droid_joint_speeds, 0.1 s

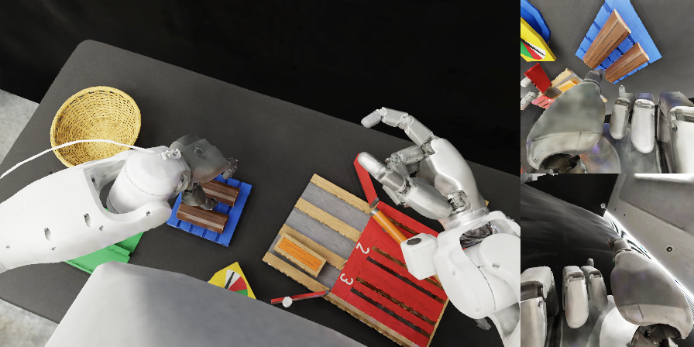R joints 92 -58 -18 103 -14 -7 28, 454 -59 358, -8 98 17, -94 -13 32, 50, tips -49 -67 197, -47 -128 196, -21 -78 98, -2 -81 93, 17 -87 81. L joints 40 -47 34 99 -125 27 -20, 423 157 69, -4 -6 -100, 100 -4 -3, 46, tips -49 72 198, -47 126 196, -19 78 100, 0 81 94, 19 84 83. Camera 197 -11 842, 34 12 -93, 34 -94 0

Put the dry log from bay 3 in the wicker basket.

[0.00, 0.00, 0.00, 0.00, 0.00, 0.00, 0.00, 0.45, 0.000, 0.000, 0.000, 0.000, 0.000, 0.000, 0.000, 0.000, 0.000, 0.000, 0.000, 0.000, 0.000, 0.000, 0.000, 0.47, 0.61, -0.89, -0.02, 0.32, -0.32, -0.28, 0.49, 0.000, 0.000, 0.000, 0.000, 0.000, 0.000, 0.000, 0.000, 0.000, 0.000, 0.000, 0.000, 0.000, 0.000, 0.000]
